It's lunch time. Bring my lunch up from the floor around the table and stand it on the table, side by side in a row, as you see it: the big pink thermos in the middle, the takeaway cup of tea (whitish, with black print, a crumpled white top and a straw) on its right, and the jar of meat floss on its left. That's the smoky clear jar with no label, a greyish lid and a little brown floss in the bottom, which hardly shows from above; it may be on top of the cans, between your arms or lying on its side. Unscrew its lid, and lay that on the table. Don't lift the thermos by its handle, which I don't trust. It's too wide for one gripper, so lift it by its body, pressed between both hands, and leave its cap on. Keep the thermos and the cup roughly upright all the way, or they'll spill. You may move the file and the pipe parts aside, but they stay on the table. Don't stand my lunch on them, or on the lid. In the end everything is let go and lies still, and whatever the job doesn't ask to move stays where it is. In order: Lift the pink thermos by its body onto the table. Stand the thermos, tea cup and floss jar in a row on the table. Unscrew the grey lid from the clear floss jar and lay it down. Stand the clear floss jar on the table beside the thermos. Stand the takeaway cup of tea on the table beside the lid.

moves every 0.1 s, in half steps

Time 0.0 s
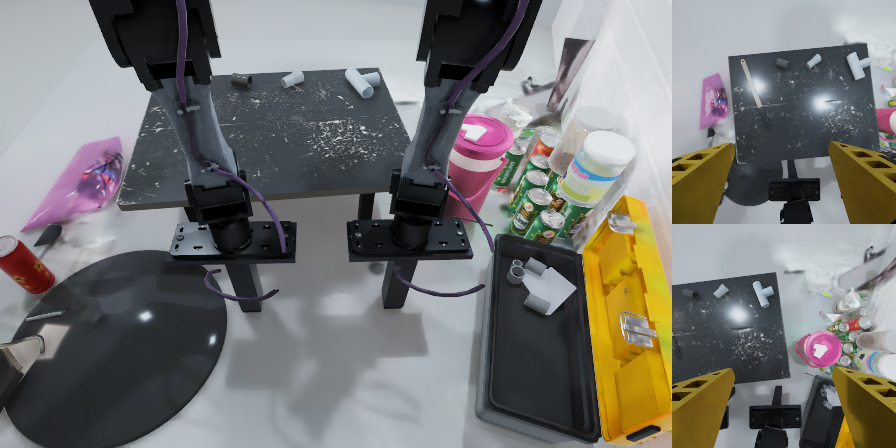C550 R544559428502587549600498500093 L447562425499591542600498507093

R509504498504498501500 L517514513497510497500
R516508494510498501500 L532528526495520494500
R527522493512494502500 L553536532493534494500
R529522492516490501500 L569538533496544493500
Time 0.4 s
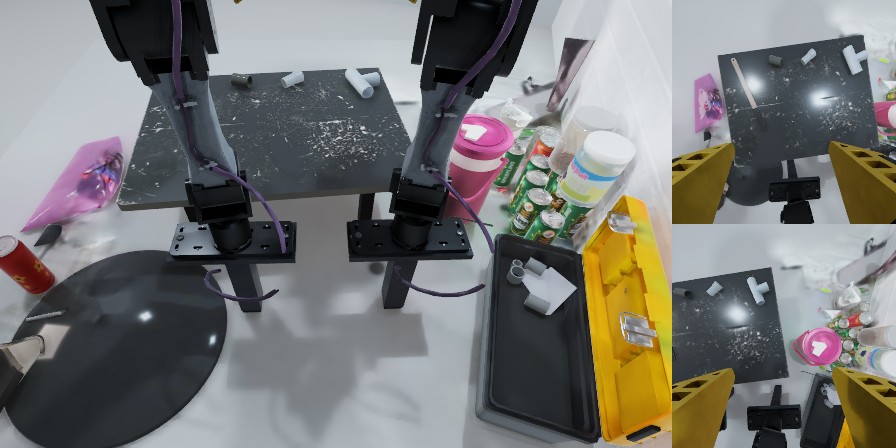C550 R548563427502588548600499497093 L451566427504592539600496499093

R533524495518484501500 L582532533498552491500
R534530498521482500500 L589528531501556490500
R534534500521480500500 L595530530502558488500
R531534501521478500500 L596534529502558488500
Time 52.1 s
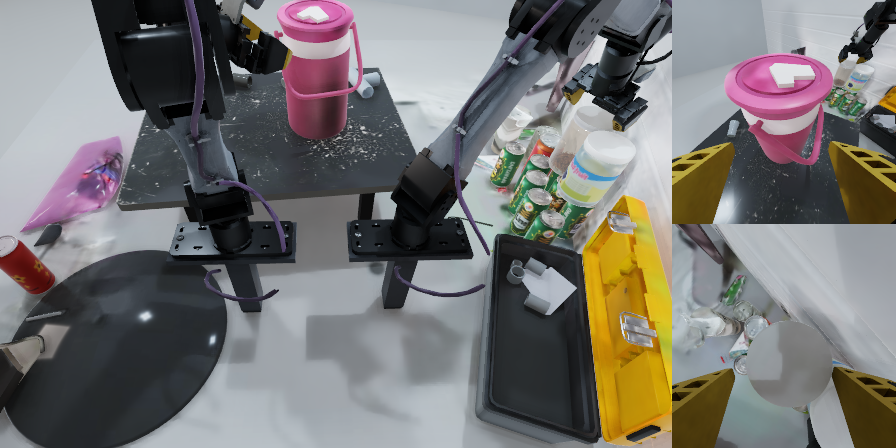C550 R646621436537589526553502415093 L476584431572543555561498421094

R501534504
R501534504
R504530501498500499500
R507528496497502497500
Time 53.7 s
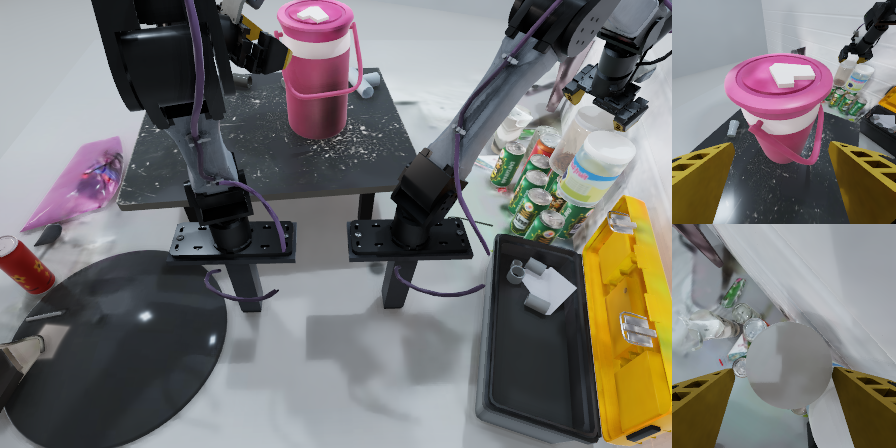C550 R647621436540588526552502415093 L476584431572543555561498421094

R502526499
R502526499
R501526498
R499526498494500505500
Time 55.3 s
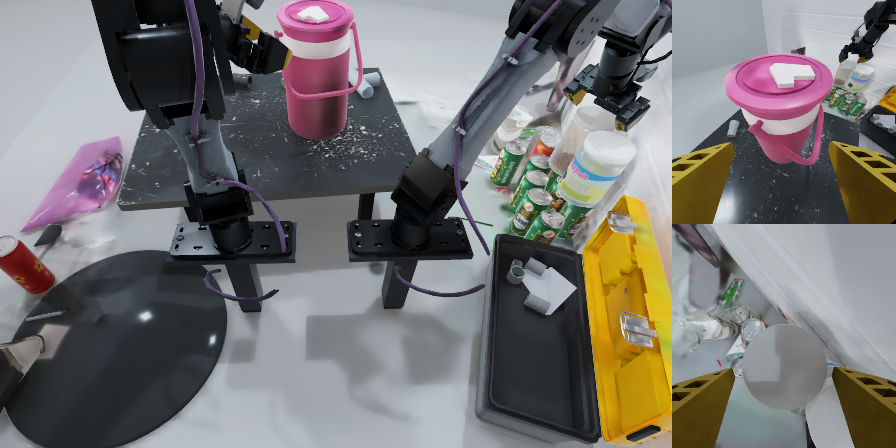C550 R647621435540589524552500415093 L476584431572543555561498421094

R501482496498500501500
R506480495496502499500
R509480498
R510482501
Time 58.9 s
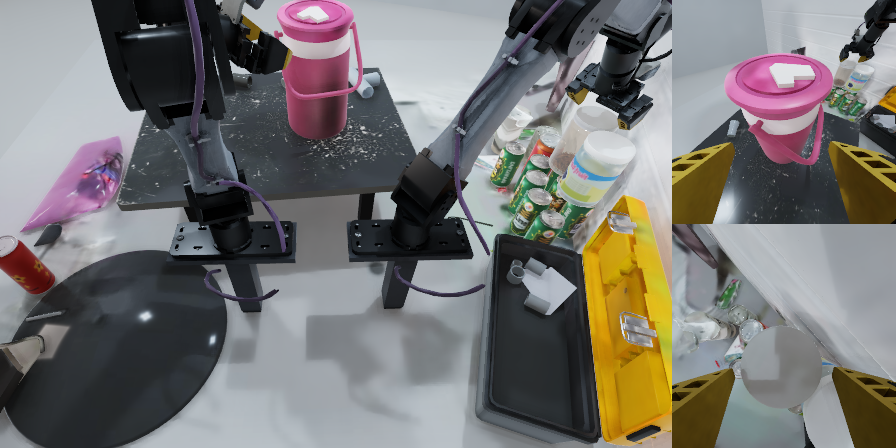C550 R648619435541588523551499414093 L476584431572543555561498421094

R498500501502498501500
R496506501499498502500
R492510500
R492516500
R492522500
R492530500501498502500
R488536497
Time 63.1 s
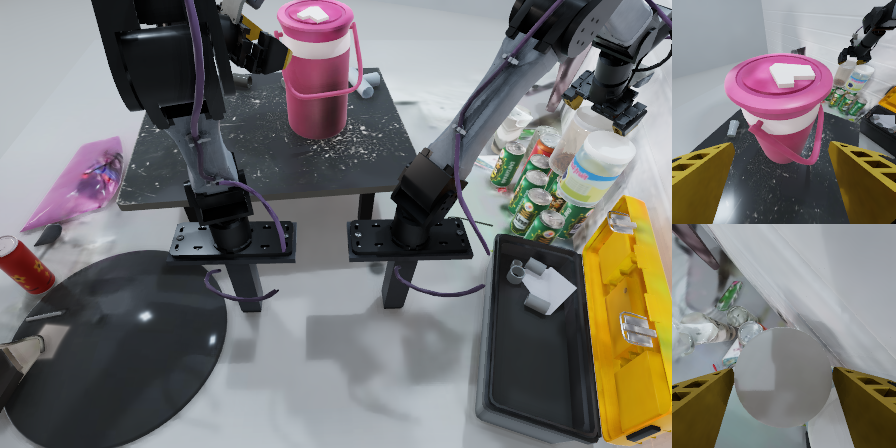C550 R648624436543587526552499415093 L476584431572543555561498421094

R493504496
R491504495
R491504495
R491504495497502503492
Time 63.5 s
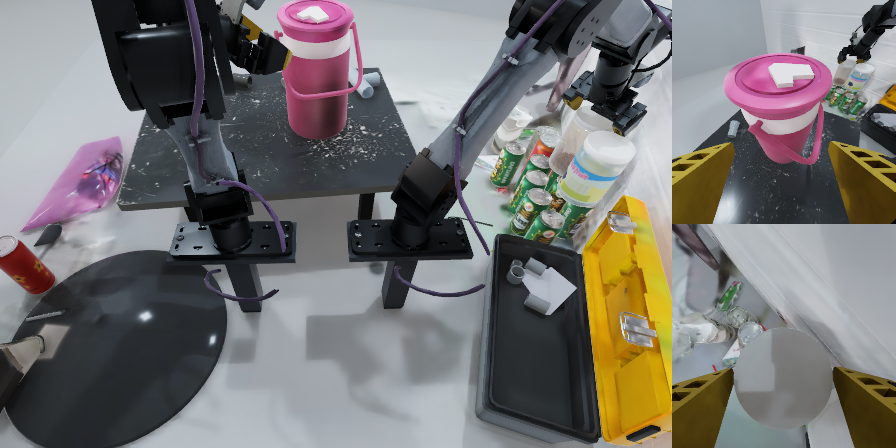C550 R648624436543586526552499415091 L476584431572543554561500420094

R493504496497502503492
R493504494497502503484
R493504494497502503484
R493504494497502503484
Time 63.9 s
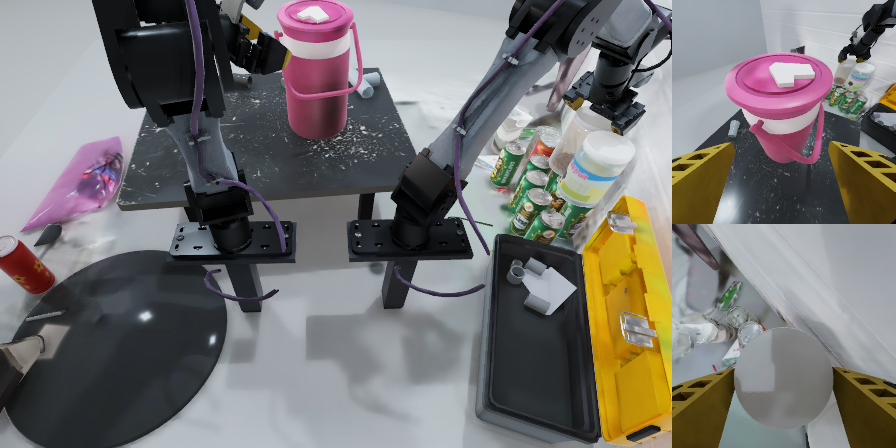C550 R648624436543586526552499415087 L476584431572544554560500420094

R493504494497502503492
R493504494497502503492
R493480496499504504492 L501506490499498498500
R492458498499504502490 L502514478497496497500
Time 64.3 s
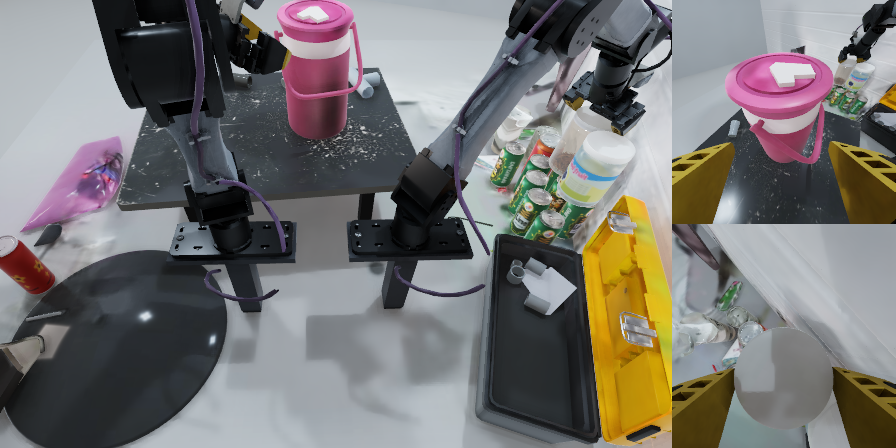C550 R648624436543586526552499415087 L476584431572544555561500421094

R491444502 L504512466495494494500
R490430505 L508510452495492494500
R484406512 L520508439495494494500
R480386517504502495490 L534508429495496494500
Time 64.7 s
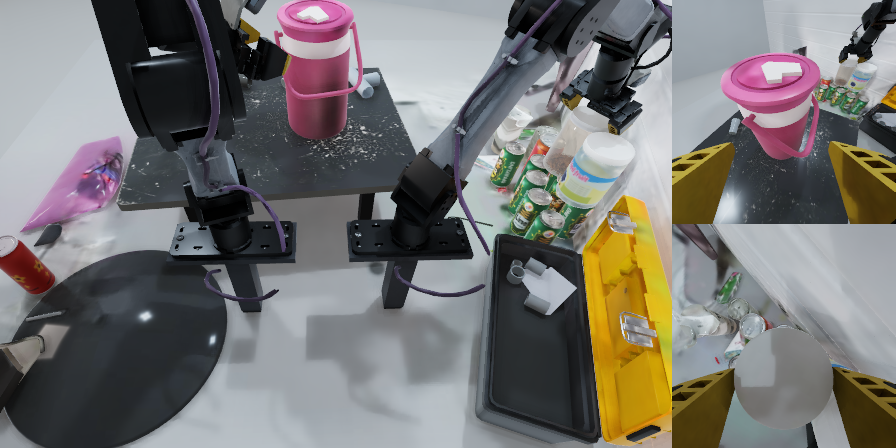C550 R645623435539589523552500415087 L476583426570543557563502422094

R460384523505508491490 L546512428495500496500
R446384528503516488490 L552516432495502496500
R446388528505520485490 L548520443495502496500
R442396520505522485490 L552526453492502498500
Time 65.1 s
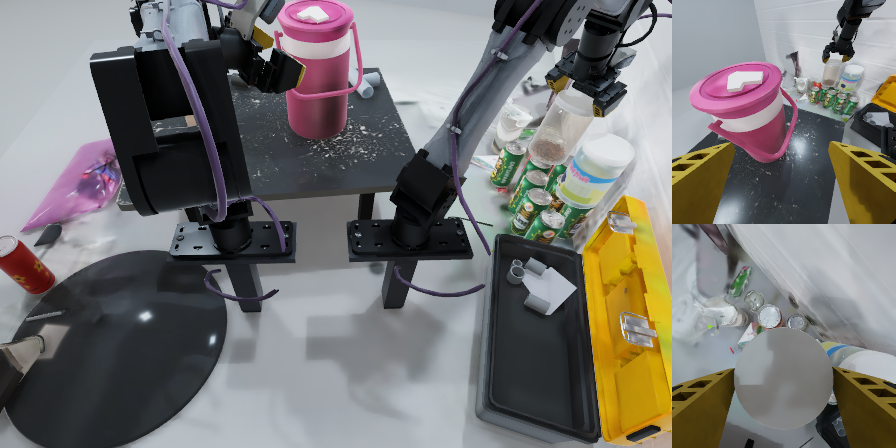C550 R635616440536591521551499414087 L483582416572540557561505421094

R439408507502526486490 L558526459494504498500
R450414500502528486490 L555524468496504499500
R448408501505528483490 L554524479499502496500
R444402500506530481490 L558524486502500494500
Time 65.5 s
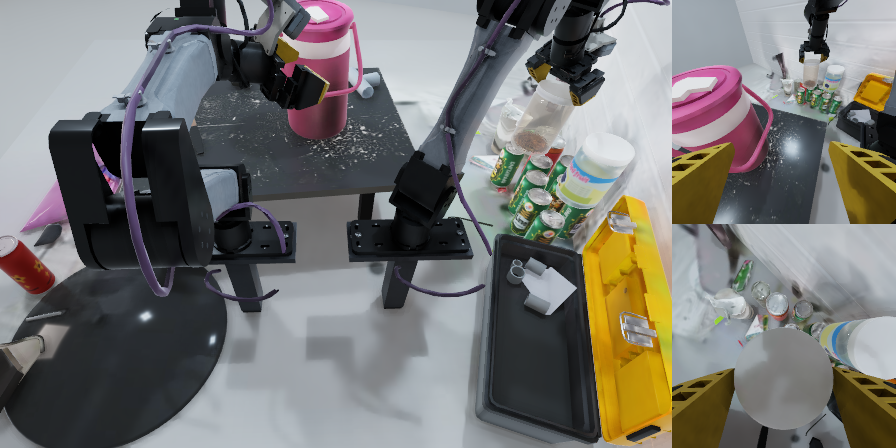C550 R622611442537592515543497410087 L495584406578540549552504415094

R449406497505528483490 L557524492500500494500
R449406497507528483490 L555530504498496493500
R448410493507528483490 L555536518498492493500
R445414488505528483490 L558546522496492493500
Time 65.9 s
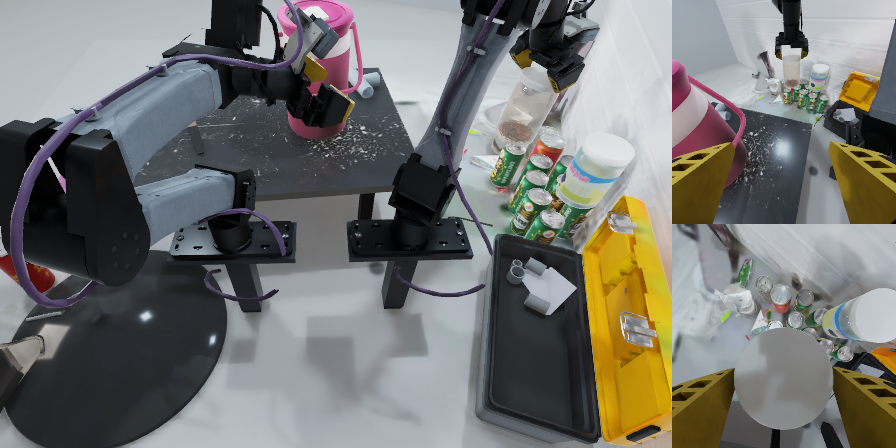C550 R611605444539591511536496407087 L507590402582541540544499410094

R437414487505528483490 L562538531500490492500
R433414486507528483490 L566524538507486490500
R442420483507526483490 L561506539512486487500
R447416482509526484490 L560476549520482483500
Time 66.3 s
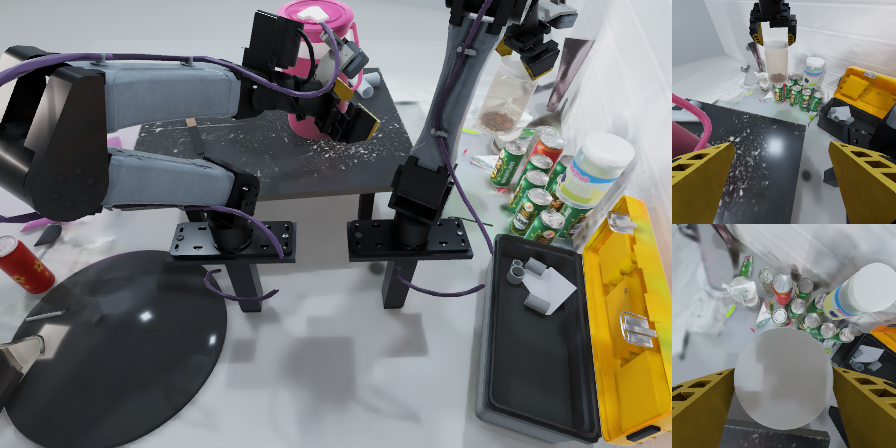C550 R599599445541591507529495404087 L518599403583543536542495409094

R451412483511528483490 L561450560523478480500
R450406487512528481490 L567432564526478476500
R467412490514522481490 L549428554524480476500
R464410489514522481490 L551422559526480474500
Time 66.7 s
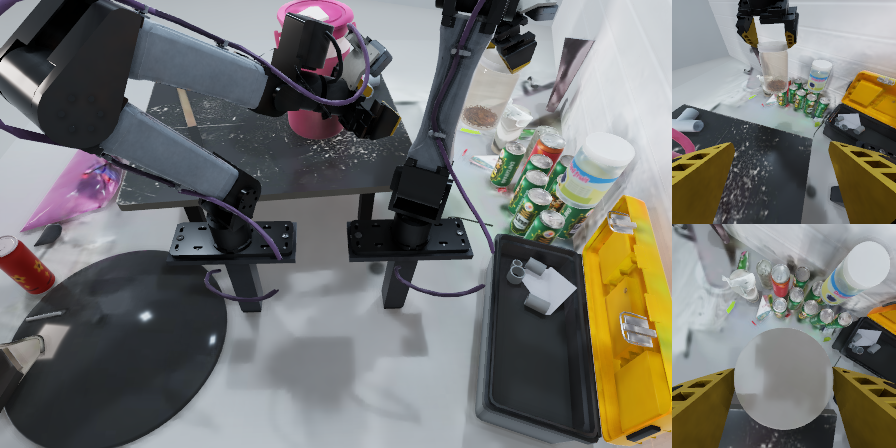C550 R588596445542591504521494403087 L526599408582541540545497411094

R456408485516524482490 L559422559527480473500
R453408482514524481490 L565434555523482473500
R439408482516522482490 L568442552521482471500
R438410477516524482490 L570438552522480467500
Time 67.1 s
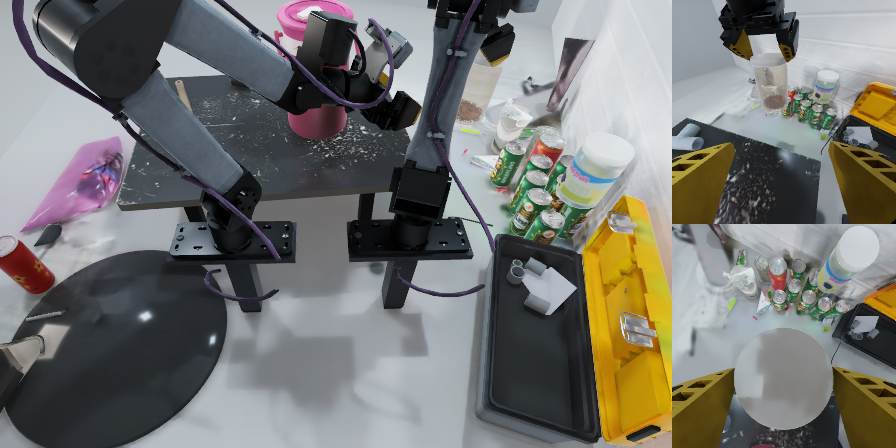C550 R577592444544590501515494401087 L536598414582537544547499412094

R445414473513524483490 L569438548522480467500
R451422475511524483490 L559462532521478465500
R457430475511524484490 L549484517520478462500
R462438474509522484490 L540502506518478461500
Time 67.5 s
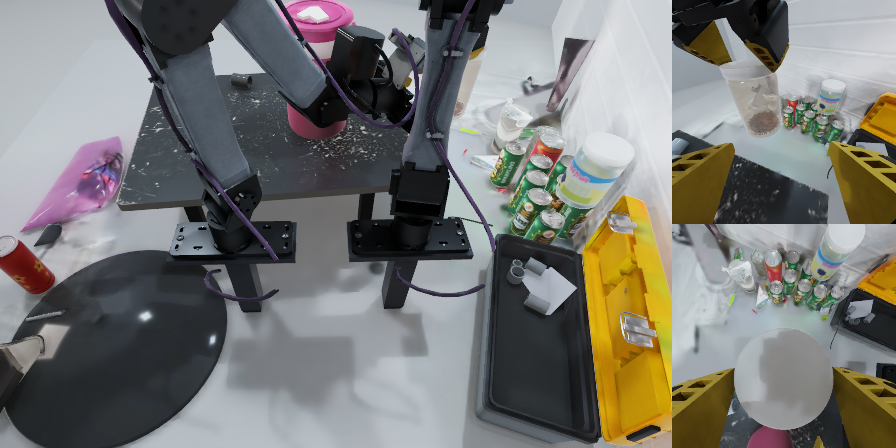C550 R566589443545590498508494400087 L547602417582530548550500414094

R469448478506520485490 L520520510515472465500
R476456482505518485490 L503524520514466467500
R489460486505514485490 L493502523514466467500
R503464490506510485490 L495478544516462467500
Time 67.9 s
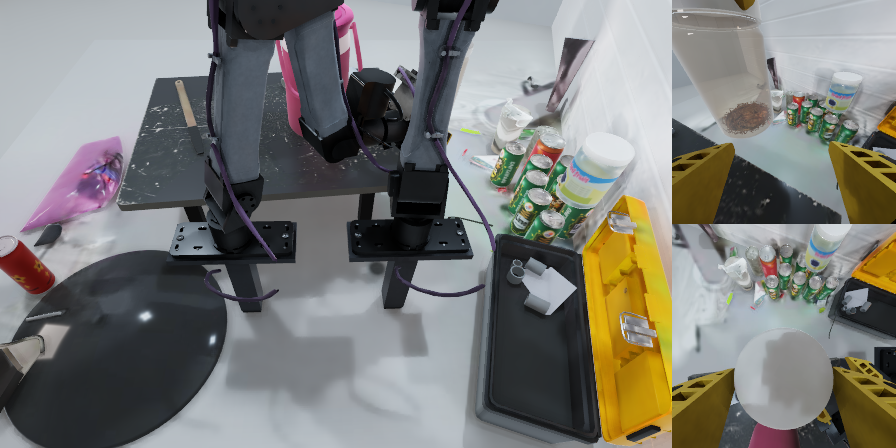C550 R559587442545589497502495400087 L550614419578526556558500419094

R512466493506508487490 L497456560519462466500
R516466496506506487490 L501452561516464467500
R516466496506504487490 L497460558514468475500
R516466496506502487490 L490470547509472484500
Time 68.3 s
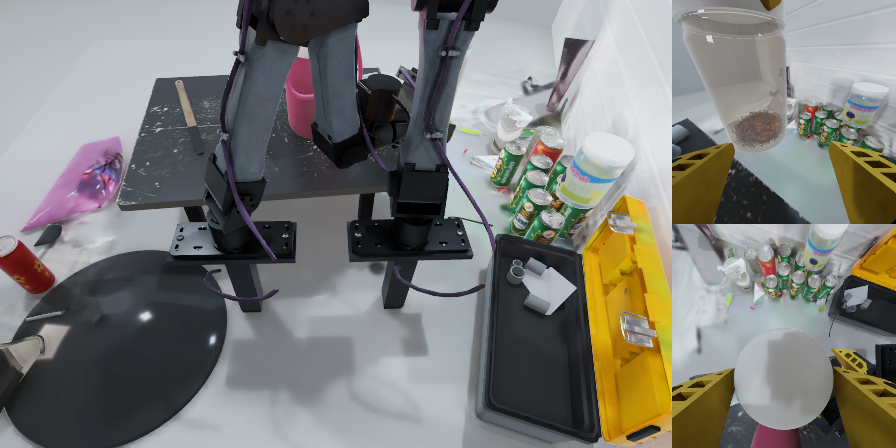C550 R559587441545589496501496400087 L552614426573519566567501426094

R516466496506502487490 L486480542505476489500
R516466496506502487490 L483486537503478490500
R516466496506502487490 L484484526503482490500
R516466496506502487490 L485482514503486490500
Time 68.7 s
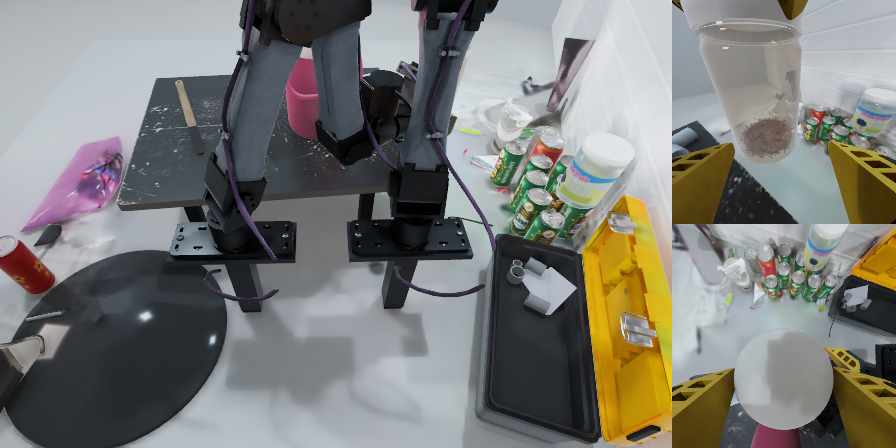C550 R559587441545589496501496400087 L552612430570516570571501429094

R516466496506502487490 L488476507503490490500
R516468496505502489490 L488472505503492488500
R511472497505502491490 L491466503504492487500
R507478496504502493490 L491462502504492487500
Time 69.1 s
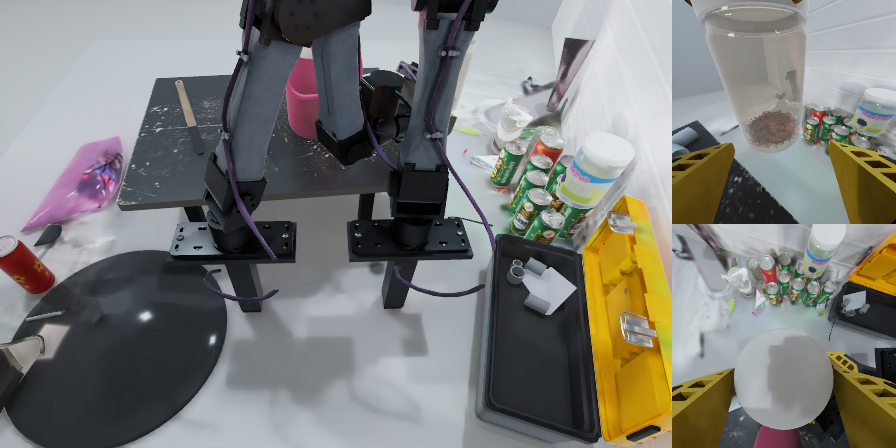C550 R560585442548587497500497400087 L552613430570517570571501429094

R504484495 L491462502504492487500
R504484495 L491462502504492487500
R501486496 L491460502506492485500
R501486496 L491460502506492485500
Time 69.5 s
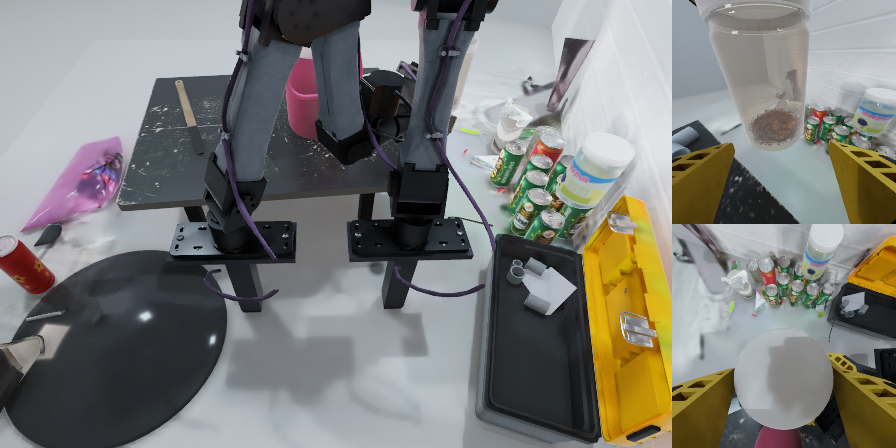C550 R561585441549587497499497400087 L552613430569517570571501430094

R501486496 L491462503504494487500
R501486496 L491462503504494487500
R501486496 L491464502504494487500
R501486496 L492468500504494487500
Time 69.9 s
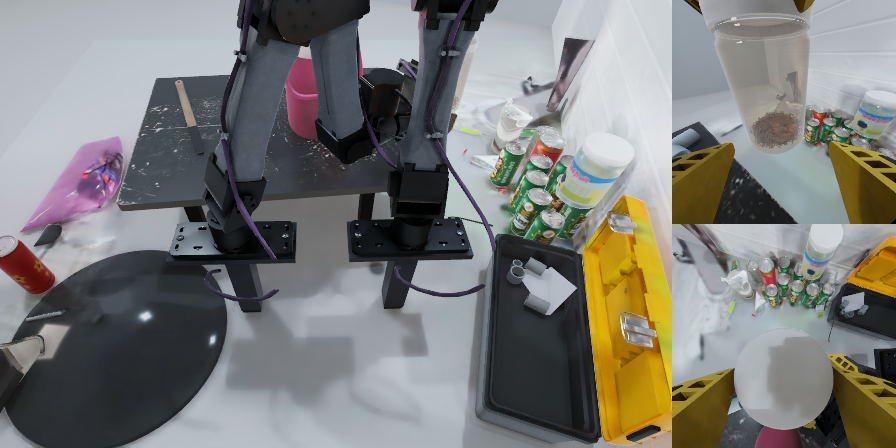C550 R561585441550587497499497400087 L552611430569516570571501430094

R501486496 L492472500503494488500
R499488498 L492472500503494488500
R498488499 L491472502503494488500
R498492499 L491472502503494488500
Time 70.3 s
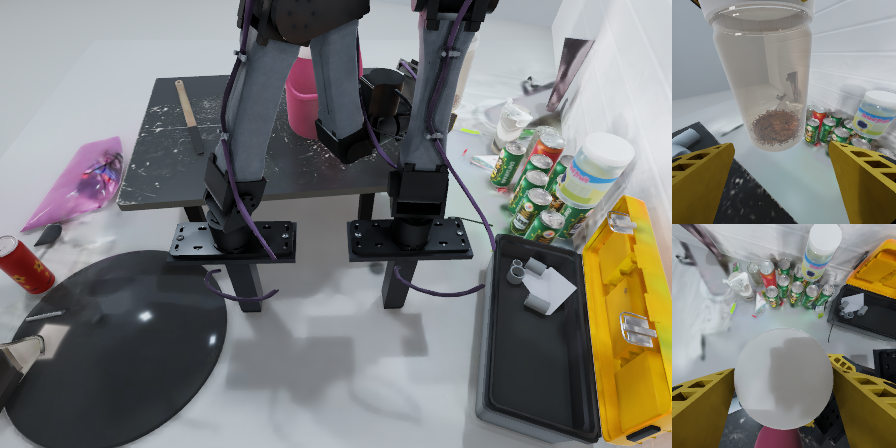C550 R561583441550586497499498400087 L552611430569516570571501430094

R500496500 L492472500503494488500
L492472500503494488500
L492472500503494488500
L491472502503494488500
L491472502503494488500
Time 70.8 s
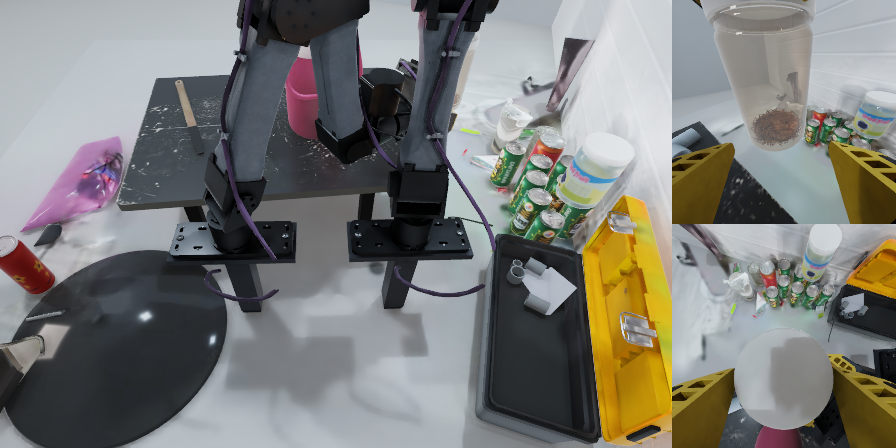C550 R561583441550586497499498400087 L552611430569516571572501430094

L491474502503494488500
L492474500503496488500
L492474500505496489500
L492476500505496491500
L494476498505496491500
L494476498505496491500
L494476500505496491500
L492476500505496491500
L492476500505496491500
L494476500505496491500
L494476500505496491500
L498488512502496492500
L505500526500496494500
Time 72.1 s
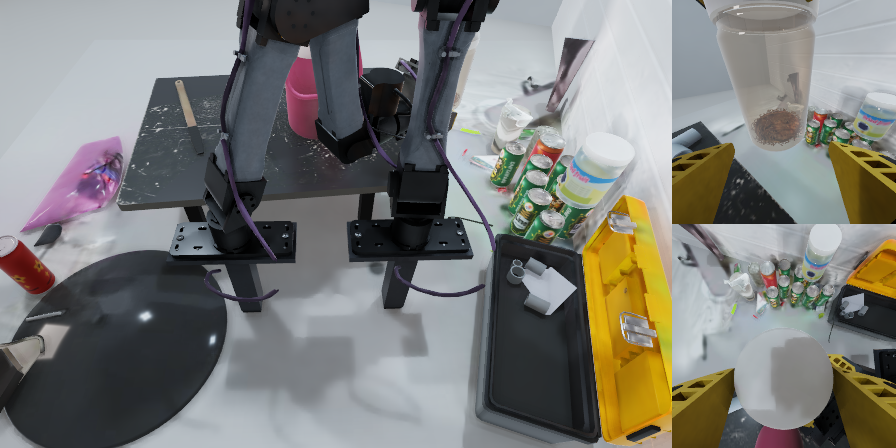C550 R561583441550586498499498400087 L552610430569515571572500431094

L517500541500496494500
L526506552
L529520548
L530530538494502505500
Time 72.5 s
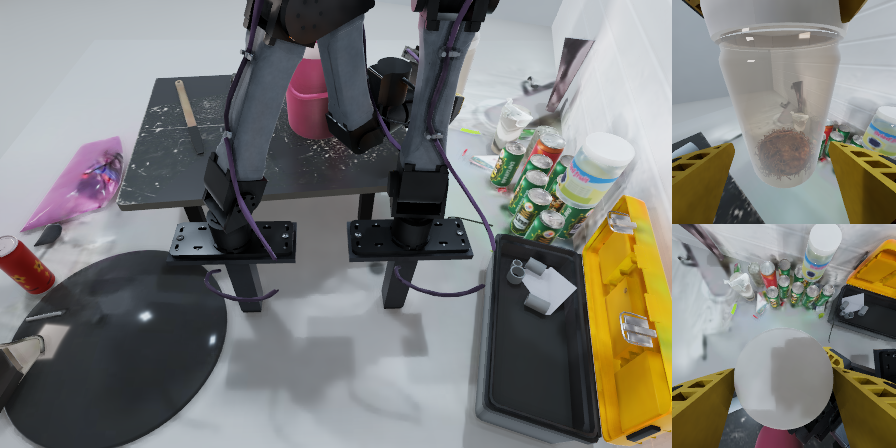C550 R561583441550586498499498400087 L556607438567510574574499433094

L525534528494502505500
L520532523494502505500
L518532518494502505500
L512530514494502505500
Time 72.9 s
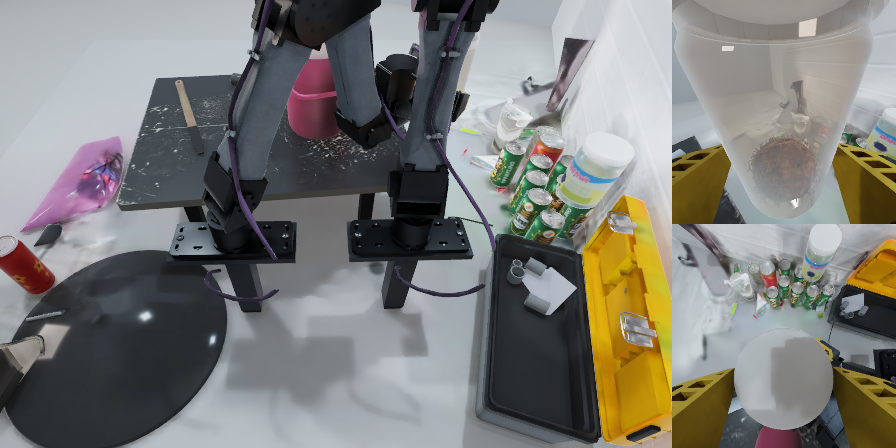C550 R561583441550586498499498400087 L559608442567511573574499432094

L508528509494502505500
L503530505496502505500
L501526502
L499520502497502503500
L500514500498500499500
L499506496
L499504498
L499506498
L499506498
L499506498
L499506498
L499506498
L499506498
L499506498
L499506498
L499506498
L499506498
L498504499
L498506499
L498506499
L499504498
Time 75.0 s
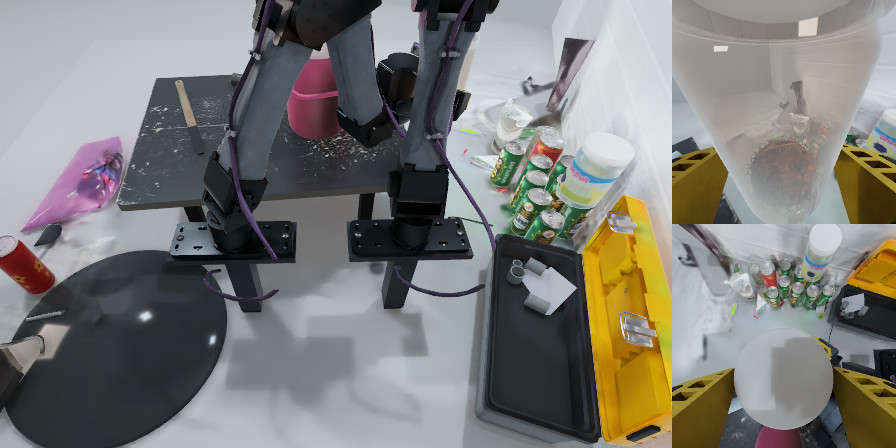C550 R561583441550586498499498400087 L560608442568511573573498432093

L499506498500500500460
L498506499500500500460
L498504499500500500460
L498504499500500500460
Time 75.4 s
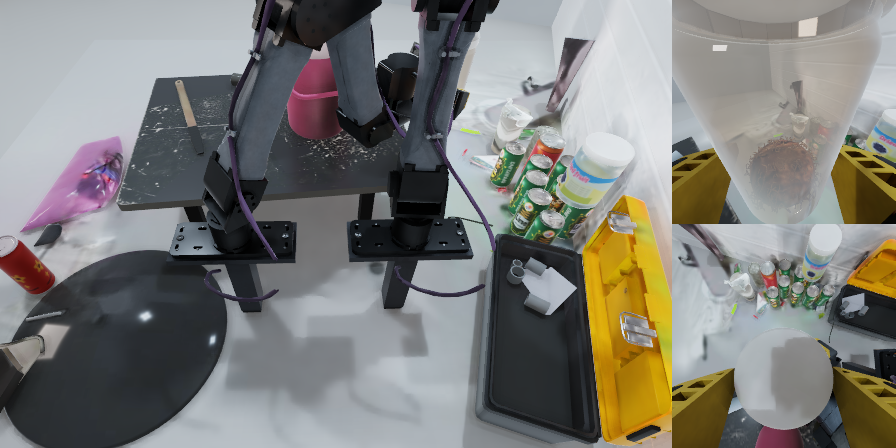C550 R561583441550586498499498400087 L560608442568511573573498432086

L498504499500500500460
R501500498499490502490 L498504499500502500490
R501500496501482504490 L499506498500506500490
R503498497501468504490 L499504498500508500490
R504496499499454502490 L502502499501514498490
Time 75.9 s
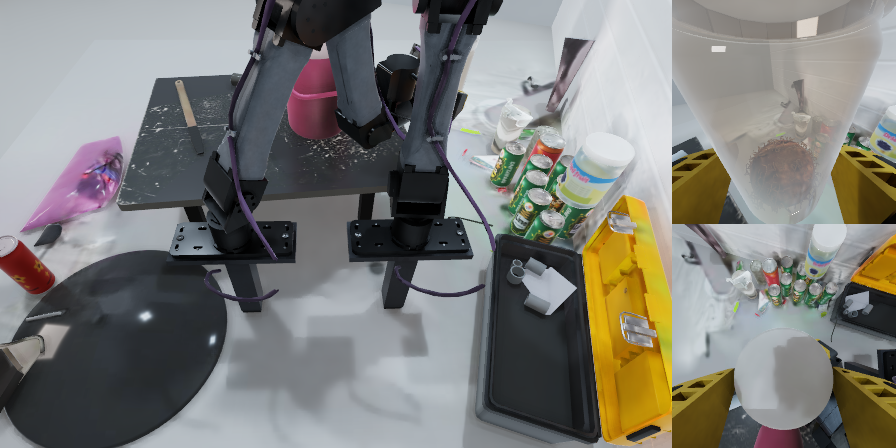C550 R561583440548588502501502400087 L559608442567511574574502433085

R504494501498440499490 L505500497497518495490
R503494505493426496490 L507502496492524491490
R500494508489416495490 L510502495489528488490
R499496510488414492490 L509504497486528490490
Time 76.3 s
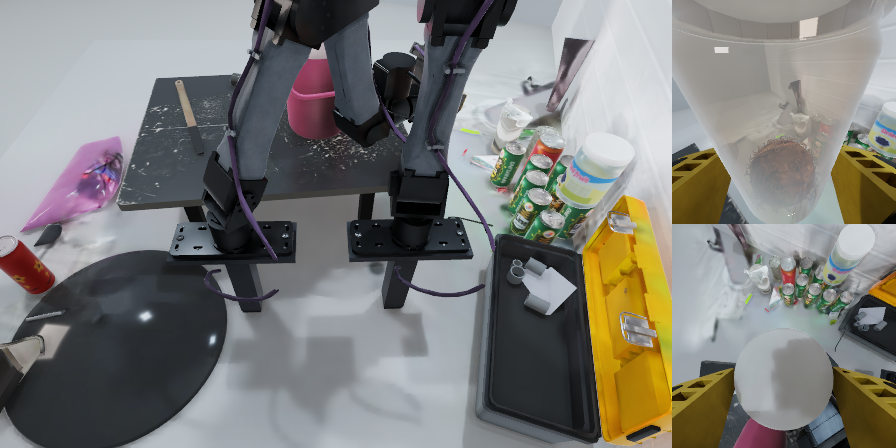C550 R561583440547587516525504403087 L559608442571510570570503429085

R500496508489418495490 L507506496490522493490
R498496508493424496490 L503504497491514495490
R495494509497428497490 L500504500495506496490
R495494511499428498490 L497504503495504496490
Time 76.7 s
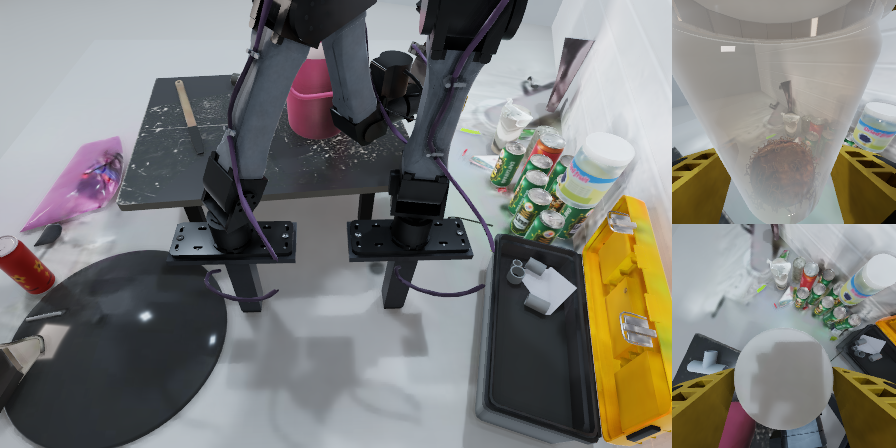C550 R561583440542587527554500416087 L561608441576510564564499424085

R493494510498428499490 L494504507
R490496512500430500490 L493504508
R490496512501430498490 L493504510
R488494511501428498490 L491504510
